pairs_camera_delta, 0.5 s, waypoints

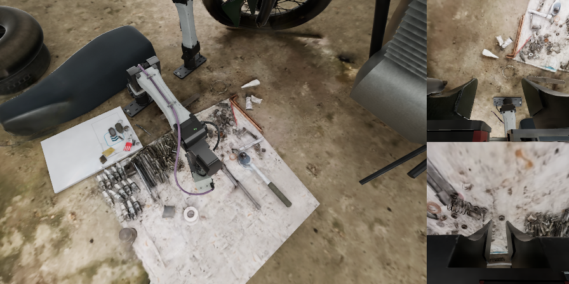R -54 83 776, 7 55 83, -95 29 -11, 26. L 114 -441 685, 48 70 53, -67 69 -29, 87. Camera 772, 0 -45 -89

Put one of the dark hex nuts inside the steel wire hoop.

R: position x=-9 y=+2 z=+31 rotation rx=+3.9 ry=-3.1 rz=+1.1 grip=-1 | L: position x=+0 y=+0 z=+0
